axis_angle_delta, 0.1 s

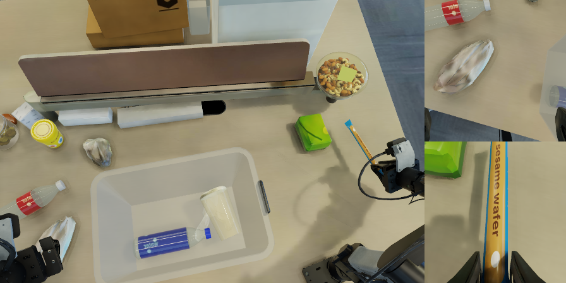R 213 -521 100, 64 5 -76, 3 -100 -4, 24. L 269 358 302, 46 1 -89, 1 -100 -1, 98. Camera 112 30 951, 37 -14 -92, -35 -94 0

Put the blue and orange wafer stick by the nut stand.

right position: 0.3 -4.5 -0.1; rotation: -0.07 -0.25 -0.97 6.3; gripper: 1.8
left position: 0.0 0.0 0.0
